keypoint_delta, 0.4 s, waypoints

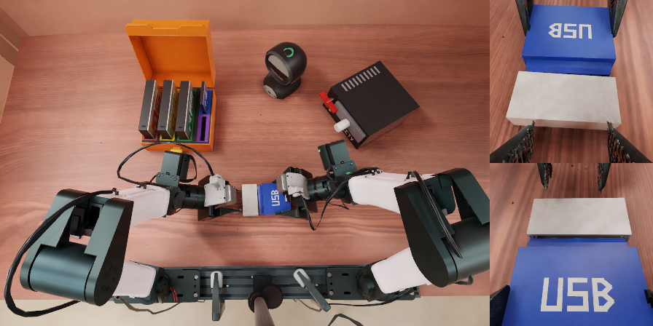R 75 761 153, -81 58 -7, -6 3 100, 82. L -41 756 144, 84 55 1, 4 -4 -100, 50. Camera 787, -2 95 31, 100 2 0

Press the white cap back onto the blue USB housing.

R500500500497501541502499458 L497510502501502508502497499
